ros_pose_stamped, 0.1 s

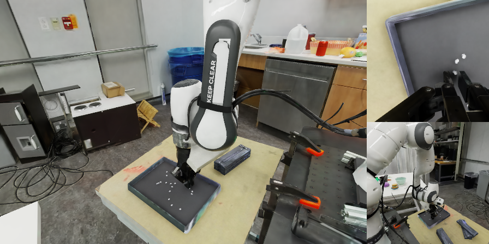R 458 110 -84, 0 1 -100, 24 97 1, 16. Camera 180 489 398, 54 -70 -47, -81 -59 -4
pose: {position: {x: 0.4576, y: 0.1104, z: -0.0843}, orientation: {x: -0.120, y: -0.993, z: -0.004, w: 0.000}}
gripper: {position: 0.0156}

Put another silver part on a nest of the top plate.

pose: {position: {x: 0.4592, y: 0.1131, z: -0.0865}, orientation: {x: -0.126, y: -0.992, z: -0.002, w: 0.000}}
gripper: {position: 0.0159}
